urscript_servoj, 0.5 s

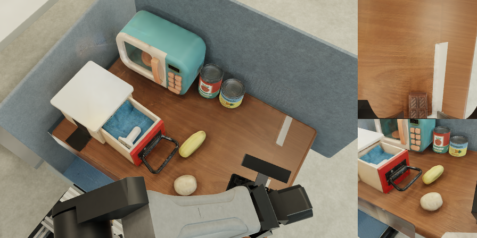R joints -44 96 56 -37 -18 -51, 229 -193 20, 36 7 -93, 16 -99 -2, 54. Camera 67 -134 747, 38 23 -90, 53 -85 0
servoj([-0.7662, 1.6687, 0.9705, -0.6526, -0.3120, -0.8834])
rq_move(70)

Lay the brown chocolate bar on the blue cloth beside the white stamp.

servoj([-0.7597, 1.6647, 0.9486, -0.6321, -0.2923, -0.8668])
rq_move(71)
